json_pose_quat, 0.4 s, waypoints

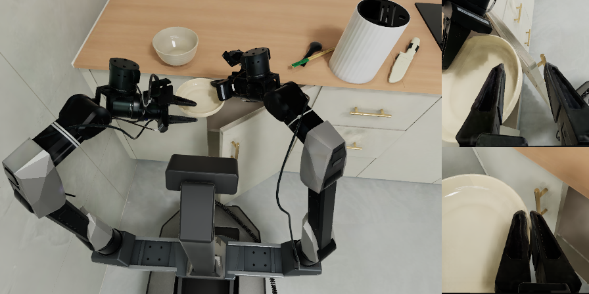R 385 -5 259, 55 71 -43, 72 -67 -19, 8. L 246 45 292, 24 -89 -38, -94 -11 -32, 37. Camera -172 -39 797, 53 1 -85, 5 -100 2
{"right": {"position": [0.385, -0.005, 0.259], "rotation": [0.285, -0.796, -0.290, -0.449], "gripper": 0.008}, "left": {"position": [0.246, 0.045, 0.292], "rotation": [0.255, 0.559, -0.615, 0.495], "gripper": 0.037}}

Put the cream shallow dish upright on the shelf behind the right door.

{"right": {"position": [0.385, -0.004, 0.263], "rotation": [0.285, -0.792, -0.292, -0.454], "gripper": 0.000}, "left": {"position": [0.247, 0.046, 0.294], "rotation": [0.250, 0.564, -0.610, 0.497]}}
